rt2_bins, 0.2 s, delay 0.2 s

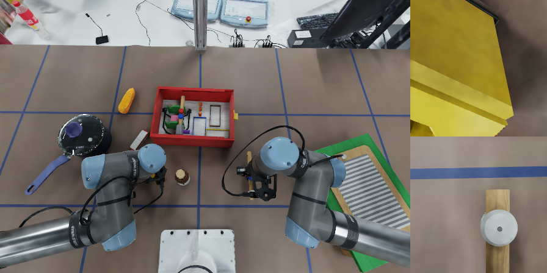R 314 -204 47, 0 0 -100, 3 100 0, 23. L 284 284 28, -12 55 -82, -98 -20 1, 62. Camera 188 -20 788, 36 -1 -93, 0 -100 1

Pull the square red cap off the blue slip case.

0 128 128 128 128 128 128 255 128 129 127 128 128 128 73
